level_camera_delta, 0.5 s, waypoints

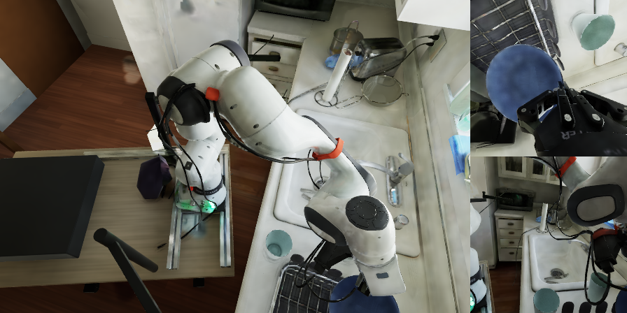R 373 733 81, 40 89 -24, 65 -10 75, 5. Camera 981, 0 84 54, 100 0 0

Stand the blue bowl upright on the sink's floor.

R446501667488451517495
